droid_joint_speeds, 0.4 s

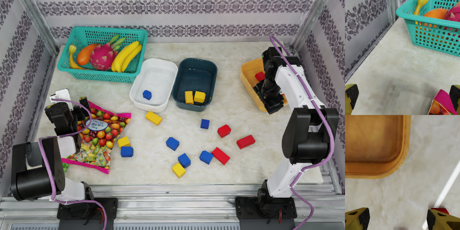R joints -1 102 85 -66 7 67, 353 -334 125, 11 -13 -98, -93 -37 -5, 55. L joints 12 83 22 40 -6 -1, 368 409 109, 88 32 -36, 32 -95 -4, 93. Camera -167 2 953, 49 1 -87, 0 -100 -1

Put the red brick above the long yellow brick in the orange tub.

[0.28, -0.55, -0.82, 0.18, -0.18, 0.26, 0.38, 0.00, 0.00, 0.00, 0.00, 0.00, 0.00, 0.00]
